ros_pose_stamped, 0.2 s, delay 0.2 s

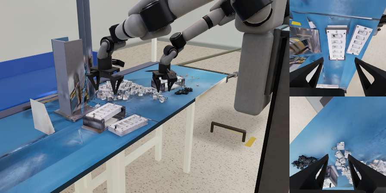R 438 -97 58, 1 0 -100, 57 82 0, 53. L 491 249 146, 0 0 -100, -99 -12 0, 89. Camera -277 1014 537, 56 -75 -36, -80 -60 1
right_pose: {position: {x: 0.4384, y: -0.0965, z: 0.0580}, orientation: {x: 0.297, y: 0.955, z: 0.002, w: 0.002}}
right_gripper: {position: 0.0533}
left_pose: {position: {x: 0.4908, y: 0.2493, z: 0.1459}, orientation: {x: -0.747, y: 0.665, z: 0.000, w: 0.000}}
left_gripper: {position: 0.0894}

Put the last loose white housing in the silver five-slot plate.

right_pose: {position: {x: 0.4367, y: -0.0958, z: 0.0550}, orientation: {x: 0.290, y: 0.957, z: -0.001, w: 0.002}}
right_gripper: {position: 0.0535}
left_gripper: {position: 0.0893}
